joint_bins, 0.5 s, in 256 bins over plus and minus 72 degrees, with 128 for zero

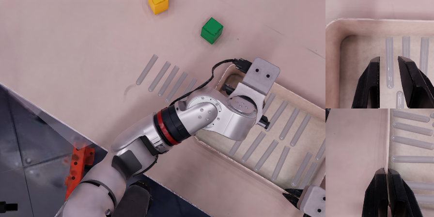R joints -25 -64 24 -2 25 0 70, 246 -128 43, 5 76 -65, 99 4 13, 4. L joints -58 11 -22 17 -91 55 74, 378 12 44, 56 -9 -82, -2 -100 9, 21. Camera 70 41 922, 22 13 -97, 49 -87 0

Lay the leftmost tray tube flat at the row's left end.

128 128 128 128 128 128 128 0 130 128 126 128 131 126 125 66
